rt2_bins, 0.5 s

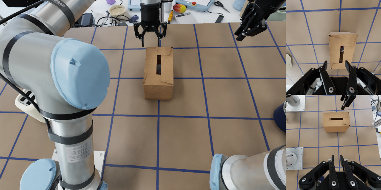R 506 -298 340, 0 25 -97, 100 -3 -1, 26. L 567 37 246, -31 1 -95, -2 -100 0, 67. Camera 1 -2 775, 49 10 -87, 6 -100 -8

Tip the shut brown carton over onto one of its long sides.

0 128 128 128 128 128 128 180 129 109 122 128 128 128 62
